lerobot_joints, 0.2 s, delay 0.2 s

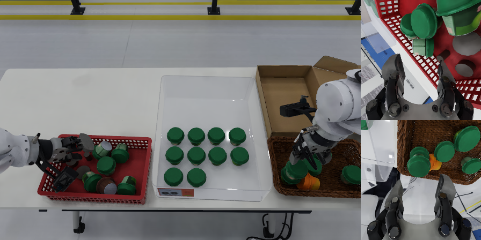R joints 26 -47 -42 -83 26 17 65, 463 -300 155, -1 0 -100, 23 -97 0, 68. L joints 9 -33 18 -64 122 5 41, 519 322 89, 37 -60 -71, -29 65 -70, 67. Camera 153 18 773, 57 2 -82, 1 -100 -2
{"right_j1.pos": 26.2, "right_j2.pos": -47.4, "right_j3.pos": -41.6, "right_j4.pos": -82.8, "right_j5.pos": 25.9, "right_j6.pos": 17.3, "right_j7.pos": 64.8, "right_grip.pos": 57, "left_j1.pos": 8.9, "left_j2.pos": -32.7, "left_j3.pos": 17.9, "left_j4.pos": -64.4, "left_j5.pos": 121.6, "left_j6.pos": 4.7, "left_j7.pos": 40.6, "left_grip.pos": 56}

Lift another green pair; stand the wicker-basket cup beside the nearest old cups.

{"right_j1.pos": 22.7, "right_j2.pos": -47.9, "right_j3.pos": -41.7, "right_j4.pos": -81.8, "right_j5.pos": 25.9, "right_j6.pos": 16.8, "right_j7.pos": 61.3, "right_grip.pos": 60, "left_j1.pos": 10.9, "left_j2.pos": -36.2, "left_j3.pos": 18.0, "left_j4.pos": -62.6, "left_j5.pos": 121.2, "left_j6.pos": 4.7, "left_j7.pos": 37.5, "left_grip.pos": 57}
